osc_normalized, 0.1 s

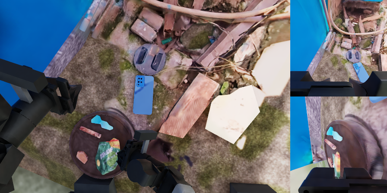R 183 206 133, 21 79 -57, -15 -55 -82, 0. L 442 279 322, 69 -23 -69, -31 -95 1, 52. Camera 420 37 760, -1 9 -100, 0 -100 -9

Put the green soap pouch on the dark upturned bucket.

[0.000, 0.000, 0.000, 0.000, 0.000, 0.000, 1.00, 0.000, 0.000, 0.000, 0.000, 0.000, 0.000, -0.44]
